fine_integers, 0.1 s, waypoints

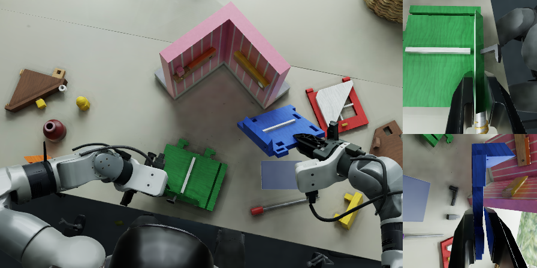R 301 -172 156, 37 66 -65, 65 31 69, 10. L 170 64 42, -8 -68 -73, -99 13 -2, 10. Camera 77 -32 936, 25 5 -97, 20 -98 0
30069,-17184,15612,12830,25166,12917,994,17019,6383,4186,16429,-18874,6692,996

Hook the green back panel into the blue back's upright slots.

30057,-17184,15589,12927,25121,12860,0,18951,6861,6757,13093,-22379,10052,0
